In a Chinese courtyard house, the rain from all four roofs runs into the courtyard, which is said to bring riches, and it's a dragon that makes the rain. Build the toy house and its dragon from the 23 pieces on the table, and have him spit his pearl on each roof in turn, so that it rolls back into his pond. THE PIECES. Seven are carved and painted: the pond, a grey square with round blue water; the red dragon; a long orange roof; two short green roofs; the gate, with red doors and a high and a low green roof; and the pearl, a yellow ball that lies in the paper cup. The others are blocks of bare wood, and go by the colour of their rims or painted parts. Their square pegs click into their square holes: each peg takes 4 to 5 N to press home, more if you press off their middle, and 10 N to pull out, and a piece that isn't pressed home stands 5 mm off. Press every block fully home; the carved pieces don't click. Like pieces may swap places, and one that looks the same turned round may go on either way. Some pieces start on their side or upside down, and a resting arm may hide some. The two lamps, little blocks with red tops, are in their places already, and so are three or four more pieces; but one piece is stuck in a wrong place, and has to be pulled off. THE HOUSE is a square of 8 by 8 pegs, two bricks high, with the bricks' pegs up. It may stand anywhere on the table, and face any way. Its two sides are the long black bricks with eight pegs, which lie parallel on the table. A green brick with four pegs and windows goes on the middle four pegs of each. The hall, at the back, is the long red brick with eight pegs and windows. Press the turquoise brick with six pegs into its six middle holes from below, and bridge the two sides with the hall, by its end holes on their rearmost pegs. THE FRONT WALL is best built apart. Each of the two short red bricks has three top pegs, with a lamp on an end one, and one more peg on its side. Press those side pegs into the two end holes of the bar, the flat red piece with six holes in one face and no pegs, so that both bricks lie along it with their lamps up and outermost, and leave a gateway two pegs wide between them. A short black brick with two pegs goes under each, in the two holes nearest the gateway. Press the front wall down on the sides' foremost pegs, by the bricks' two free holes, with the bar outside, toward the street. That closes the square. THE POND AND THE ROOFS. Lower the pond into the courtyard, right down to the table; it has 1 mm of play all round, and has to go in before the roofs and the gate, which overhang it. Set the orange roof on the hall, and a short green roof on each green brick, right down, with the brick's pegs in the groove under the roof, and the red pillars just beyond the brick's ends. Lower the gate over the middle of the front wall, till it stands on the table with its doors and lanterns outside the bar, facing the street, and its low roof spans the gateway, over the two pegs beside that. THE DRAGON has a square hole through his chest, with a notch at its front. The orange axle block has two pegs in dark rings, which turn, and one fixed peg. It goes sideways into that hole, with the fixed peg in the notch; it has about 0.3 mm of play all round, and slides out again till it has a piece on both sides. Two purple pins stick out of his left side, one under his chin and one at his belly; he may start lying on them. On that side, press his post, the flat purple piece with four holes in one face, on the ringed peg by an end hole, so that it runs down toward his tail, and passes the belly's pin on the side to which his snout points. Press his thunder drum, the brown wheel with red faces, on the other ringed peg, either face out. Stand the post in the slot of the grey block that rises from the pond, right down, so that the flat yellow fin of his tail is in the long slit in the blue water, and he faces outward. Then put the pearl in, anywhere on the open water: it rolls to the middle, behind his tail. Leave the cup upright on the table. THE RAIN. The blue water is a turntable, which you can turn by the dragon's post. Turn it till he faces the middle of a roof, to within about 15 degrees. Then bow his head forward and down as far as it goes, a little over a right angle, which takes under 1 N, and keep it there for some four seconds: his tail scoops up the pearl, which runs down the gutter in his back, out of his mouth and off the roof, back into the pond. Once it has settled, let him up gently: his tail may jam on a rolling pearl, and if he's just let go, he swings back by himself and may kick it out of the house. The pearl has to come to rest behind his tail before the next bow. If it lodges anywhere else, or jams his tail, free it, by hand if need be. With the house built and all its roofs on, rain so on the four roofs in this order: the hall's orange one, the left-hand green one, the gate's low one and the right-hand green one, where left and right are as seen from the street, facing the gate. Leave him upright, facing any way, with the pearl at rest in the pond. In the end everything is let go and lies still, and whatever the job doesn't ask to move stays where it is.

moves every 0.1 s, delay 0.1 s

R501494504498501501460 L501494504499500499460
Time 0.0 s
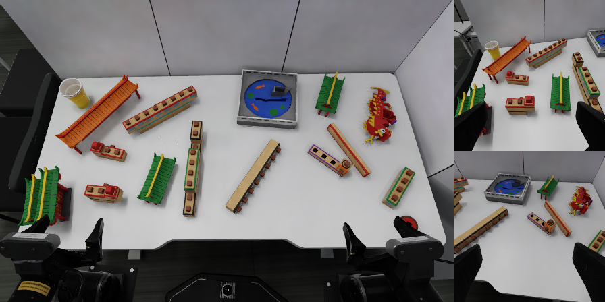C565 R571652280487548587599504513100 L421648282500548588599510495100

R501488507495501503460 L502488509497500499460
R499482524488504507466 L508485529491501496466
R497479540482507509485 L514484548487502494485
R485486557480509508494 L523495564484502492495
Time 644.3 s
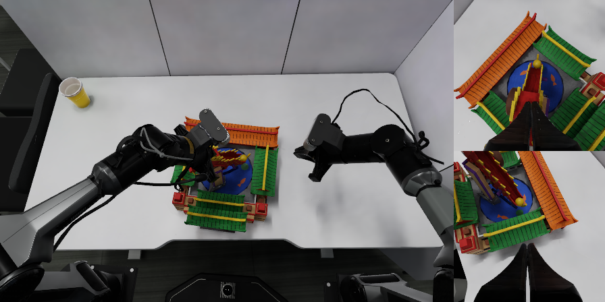C565 R540662325442577528544500590000 L489661323533587536562509422000

L501507491498472502500
L501507491498470502500
L502507493497468503500
L504507495497465503500
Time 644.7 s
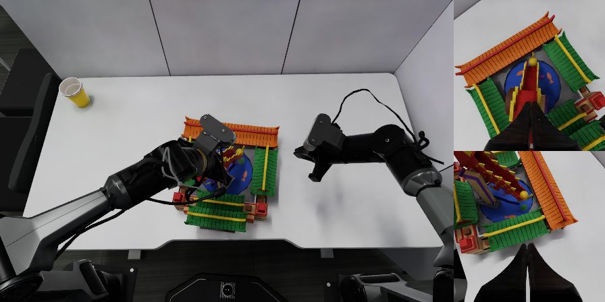C565 R540662325442577528544500590000 L492661319520587544585507448000

L505507496498465503500
L505507497498466503500
L502507498499473503500
L500507499499479504500
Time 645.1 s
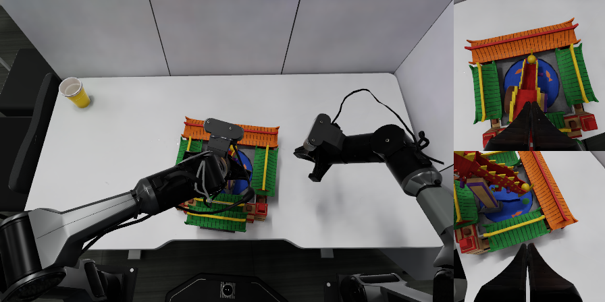C565 R540662325442577528544500590000 L495661318506588547597505478000

L498507499499488504500
L497506500500494504500
L496506500500497504500
L496506501500498504500
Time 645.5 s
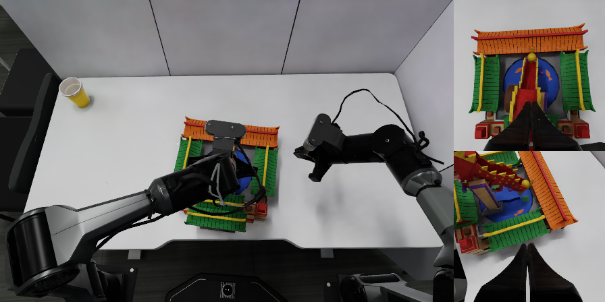C565 R540662325442577528544500590000 L496661317503588548599505484000

L496506501500498504500
L496506501500498504500
L496507501500498504500
L496506501500498504500
L496506501500498504500
L496506501500498504500
L496506501500499504500
L496506501500499504500
L496506501500499504500
L496506501500499504500
L496506501500499504500
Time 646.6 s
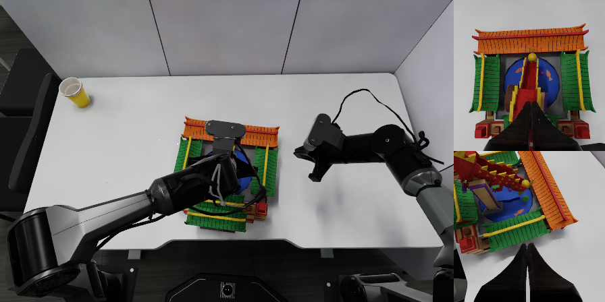C565 R540662325442577528544500590000 L496661317502588548599506485000

L496506500499499503500
L498505500
L499505499
L499505499
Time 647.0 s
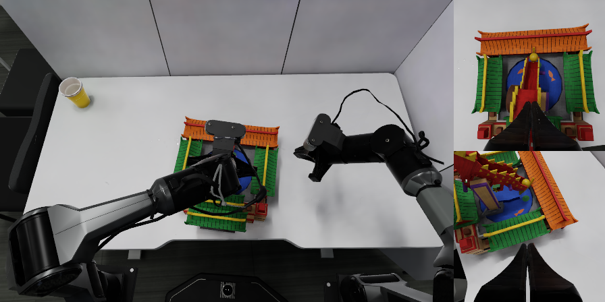C565 R540662325442577528544500590000 L495661318501588548599507485000

L498505499
L499505499
L498505499
L498505499
L499505499
L499505499
L497507494500499501500
L496509488
L495514482
L495518478500499501500
L495520479501499501500
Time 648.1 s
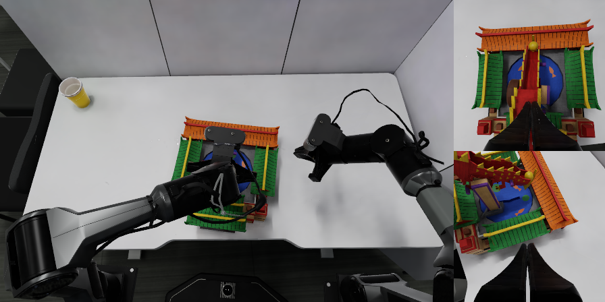C565 R540662325442577528544500590000 L494664313499587549599509486000

L496521482
L497519488503500499500
L499515493503500498500
L501507499503501497500
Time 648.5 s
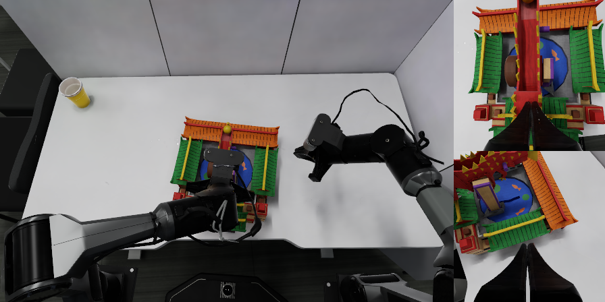C565 R540662325442577528544500590000 L493670306498587550599510487000

L500504502
L499504502
L499504502
L499504502
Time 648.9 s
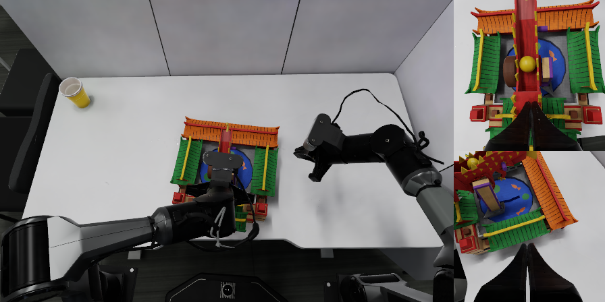C565 R540662325442577528544500590000 L493670306499586551599509487000

L499504502
L499504502
L498504502
L498504502
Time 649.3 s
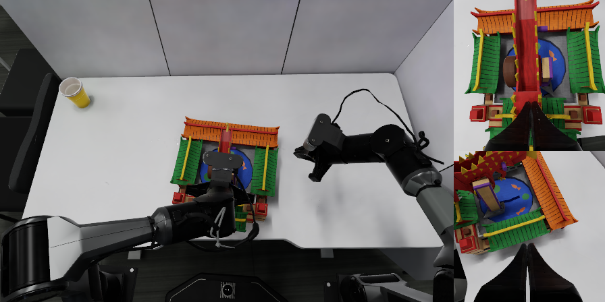C565 R540662325442577528544500590000 L493670306499586551599509487000

L499504502
L499504502
L498504502
L498504503
